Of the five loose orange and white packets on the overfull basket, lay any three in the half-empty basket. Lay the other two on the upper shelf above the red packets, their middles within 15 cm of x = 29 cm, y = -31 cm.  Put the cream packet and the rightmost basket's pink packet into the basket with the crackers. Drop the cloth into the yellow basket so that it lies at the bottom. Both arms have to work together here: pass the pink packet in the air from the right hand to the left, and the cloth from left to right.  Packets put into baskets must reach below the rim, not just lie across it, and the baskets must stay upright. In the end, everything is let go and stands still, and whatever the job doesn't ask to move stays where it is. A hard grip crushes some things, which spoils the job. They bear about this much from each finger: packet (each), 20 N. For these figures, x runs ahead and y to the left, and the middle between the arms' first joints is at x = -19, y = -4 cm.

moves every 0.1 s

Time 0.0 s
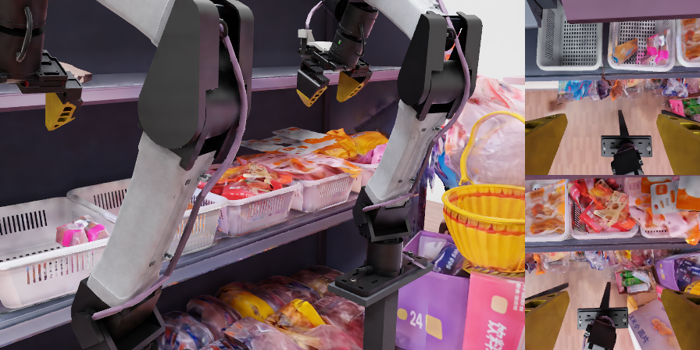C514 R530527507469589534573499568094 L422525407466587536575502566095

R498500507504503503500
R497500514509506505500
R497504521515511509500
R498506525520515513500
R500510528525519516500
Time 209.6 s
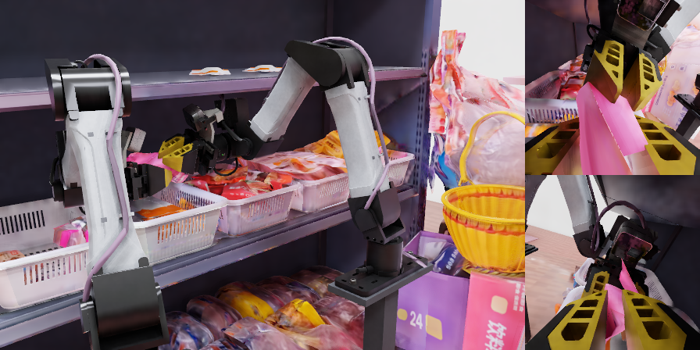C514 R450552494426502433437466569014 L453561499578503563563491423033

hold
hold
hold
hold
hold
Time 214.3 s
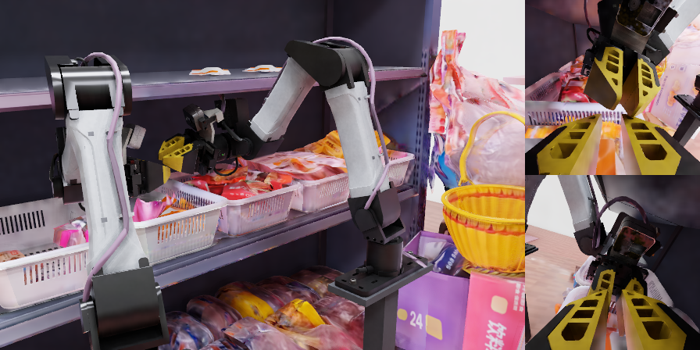C514 R450552494426502433436466569014 L453559499578503563563492422020

hold
hold
hold
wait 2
R505501504499501499500 L494502495500498500500
R511502508498503498500 L488503490500496501500
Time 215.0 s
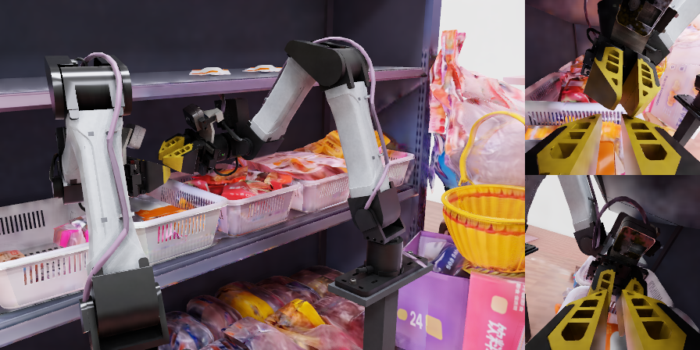C514 R450552494426502433437466569014 L453560498578504563563492423020

R518505511496505495540 L482508479498493502540
R524508514494507492540 L476510471497491504540
R524513511492510488538 L474508462495488507532
R522519506491511484517 L475508458494487510512
R524527503489514479509 L477509455493487511506
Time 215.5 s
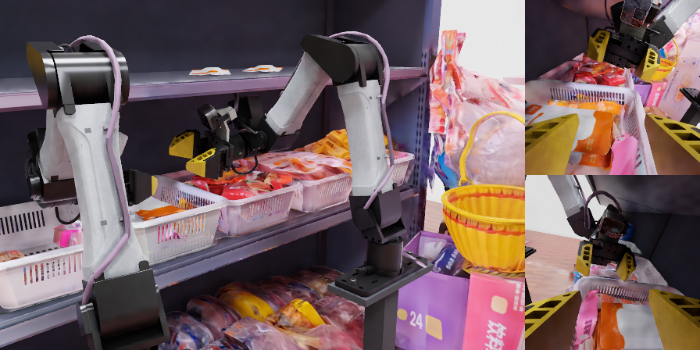C514 R458553499419506441442476578069 L444561486568511572573494432069

R527532504487517475500 L478511455493487511500
R528532505487518475500 L482510463494489508500
R526529505488517477500 L486508471495492505500
R519522503492512483500 L493507483496496502500
R514516502494509488500 L498506490497498501500
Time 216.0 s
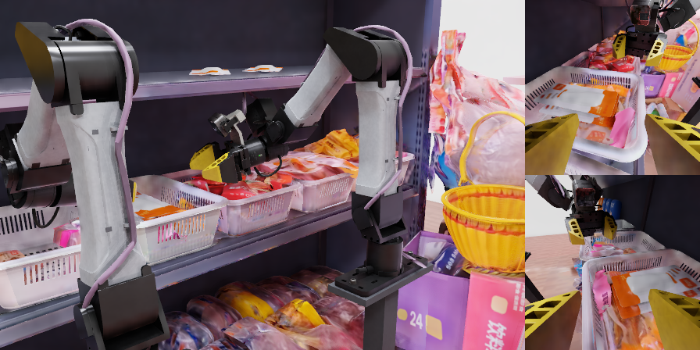C514 R466560501413519455454496589069 L437562476557520580581499442070

R509512501496505493500 L501506493
R507510499497503495500 L502504494
R505508499498502496500 L502503495
R504506499498502497500 L502502495
R503505499498501498500 L501501496
